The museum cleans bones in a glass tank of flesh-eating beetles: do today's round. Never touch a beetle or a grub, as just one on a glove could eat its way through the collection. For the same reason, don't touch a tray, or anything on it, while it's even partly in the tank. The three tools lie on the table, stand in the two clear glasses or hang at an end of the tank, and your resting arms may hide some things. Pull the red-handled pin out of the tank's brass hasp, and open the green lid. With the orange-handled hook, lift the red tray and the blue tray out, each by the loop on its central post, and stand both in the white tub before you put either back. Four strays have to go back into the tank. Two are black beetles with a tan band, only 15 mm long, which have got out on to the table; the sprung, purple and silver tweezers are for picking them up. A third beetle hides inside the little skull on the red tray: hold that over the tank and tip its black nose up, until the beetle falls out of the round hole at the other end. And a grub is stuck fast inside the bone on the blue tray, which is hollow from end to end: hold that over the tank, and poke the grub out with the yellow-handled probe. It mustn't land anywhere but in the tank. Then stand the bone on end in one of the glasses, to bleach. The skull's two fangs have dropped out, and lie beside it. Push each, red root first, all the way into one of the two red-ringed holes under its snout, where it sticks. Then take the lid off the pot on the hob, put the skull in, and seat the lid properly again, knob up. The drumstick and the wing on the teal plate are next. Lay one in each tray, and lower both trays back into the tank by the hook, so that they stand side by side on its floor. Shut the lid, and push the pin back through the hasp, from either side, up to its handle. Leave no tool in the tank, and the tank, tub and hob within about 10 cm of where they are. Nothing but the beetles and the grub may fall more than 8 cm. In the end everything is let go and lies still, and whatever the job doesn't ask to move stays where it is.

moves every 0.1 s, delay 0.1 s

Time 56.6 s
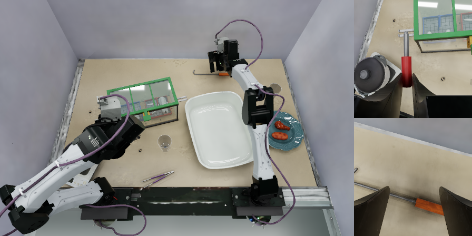C562 R554732454481562576596497526077 L440683339466553578594521527014

R509479507503506500500 L493574507500474485490
R500484502502501500500 L497571510501476486490
R493492498500498500500 L499565512502478486490
R493491499501497500500 L500550512504482489490
R494490500501497499500 L500539511505485491490
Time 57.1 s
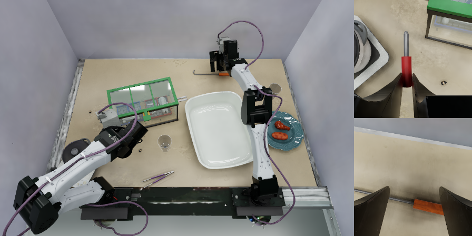C562 R556734455486564575598501518077 L437713338454566560584512552014

R496489501502498499500 L499528509506489494490
R497488501502498499500 L497523508505491497490
R497486502503498499500 L494521506504493499490
R497486502503497499500 L492521505503494501490
R497485502503497499500 L491522503503495502490
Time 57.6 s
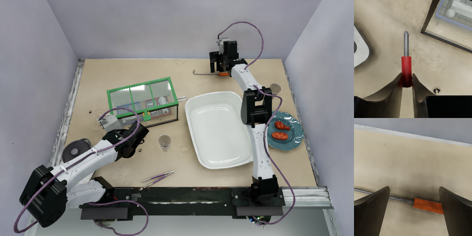C562 R556736454486565574598502517077 L439728340455571555578502562014

R497484503503497499500 L491522503503495503490
R497483503503497499500 L491522503503496504490
R497483503503498499500 L491521503503496504490
R497483504504497499500 L491519503503496504490
R497482504504497499500 L491516503504496504490
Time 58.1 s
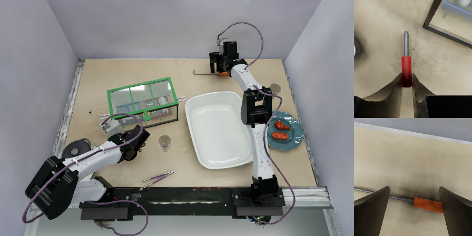C562 R557736454486566574598502517077 L439738340455572553578502563014

R496482504504497499500 L492510503503498503490
R496482504504497499500 L493505503502499503490
R496482504504497499500 L493500503502499504490
R497482504504497499500 L491500500501499505490
R497482504504498499500 L489500498500499506490
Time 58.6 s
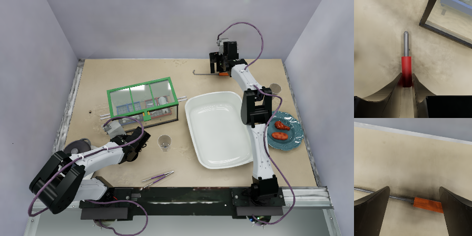C562 R557736454486566574598502517077 L441741342457571555577498563014

R497482504504498499500 L488500497500499506490
R497483504504498499500 L488500497500499506490
R497483504504498499500 L487500496499499507490
R497483504504498499500 L487500496499499507490
R497483504504498499500 L487500496499498506490
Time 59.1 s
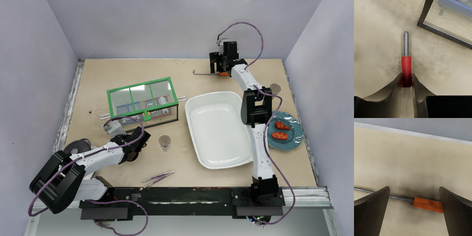C562 R557736454486566574598502518077 L441741342457571555578497563014

R497482504504497499500 L487500496500498506490
R497483504504497499500 L487500496500498506490
R497483504504498499500 L487500496499498506490
R497483504504498499500 L487500496499498506490
R497483504504498499500 L487500496500498506490
R497483504504498499500 L487500496500498507490
R497483504504498499500 L487500496499498507490
R497483504504498499500 L487500496499498506490
R497483504504498499500 L487500496500498506490
R497483504504498500500 L487500496500498506490
R497484504503499500500 L487500496499498507490
R497484504503499501500 L487500496499498507490
R497484504503499501500 L487500496499498506490
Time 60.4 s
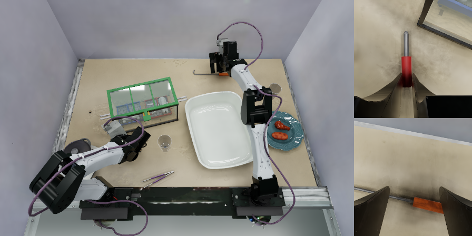C562 R557736454486566574598500519077 L441741342457571556578497563014

R497488502 L487500496499498506490
R497490501 L487500496499498506490
R497490501 L487500496499498507490
R497490501 L487500496499498507490
R497490501 L487500496499499506490
R497490501 L487500496499498506490
R498491501 L488500496499499506490
R498492500 L488500496499499506490
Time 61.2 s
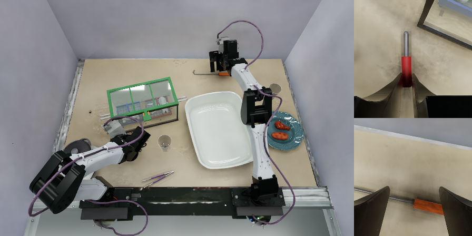C562 R556734455485565575598500519077 L441741342457571555578497563014

R500494500 L488500496499499506490
R500494500 L488500495499499506490
R500494500 L488500495500498506490
R501494500 L489500496500498506515
R500494500 L488500496500498506514
R501495500 L488500496500498506513
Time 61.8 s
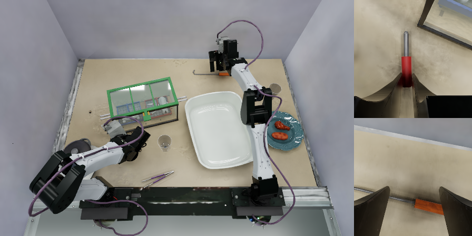C562 R556734455484565575598501520077 L441742342457571555578498563020

R501494500 L489499496500499506500
R501494500 L489498497500498506500
R500494500 L489499497500498506500
R501494500 L489498497500498506500
R501494500 L489499497500498506500
R501494500 L489499497500498506500
R501494500 L489498497500498506500
R501494500 L489498497500499506500
R501495500 L489499497500499506500
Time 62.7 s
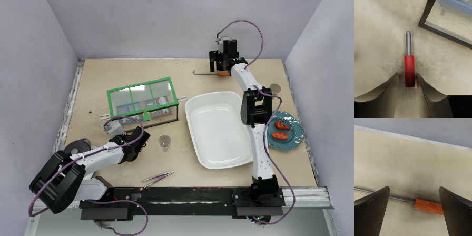C562 R556733455484564575598501520077 L441742342457571555578498563027

R501497500 L489499497500498506500
L489499497500498506500
R501503500 L489498497500498506500
R501504500 L489498497500498506500
R501504500 L489498497500498506500
R501504500 L489499497500498506500
R501503500 L489499497500498506500
R501503500 L489499497500499506500
R501503500 L489498497500499506500
R501503500 L489499497500499506500
R504538496496502498500 L492481501502498505500
R507574491492503496500 L494464505504498505500
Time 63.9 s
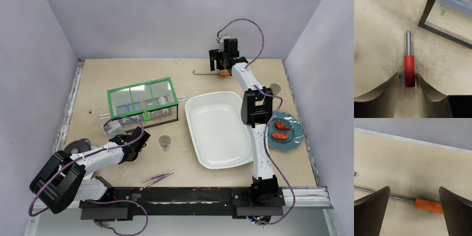C562 R556732455484564575598501520077 L441742342457571555578498563027

R506580491492503496500 L497448505505498503500
R505579491492503497500 L502436507508499501500
R504568493494502497500 L508440506511502506500
R504557495496502498500 L512448502513505511500
R505556491494502498500 L524454504519509517510
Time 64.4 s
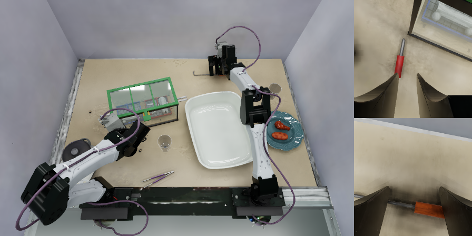C562 R556741454485565575598500520077 L444726344460569560579493561027

R505556489493502497500 L531452510526510519510
R505531485494503499500 L540447517534511520514
R504506482496504500500 L546441522539512519507
R505508473493504500500 L539446520538511519509
R505510468491504499500 L531452518536510518505
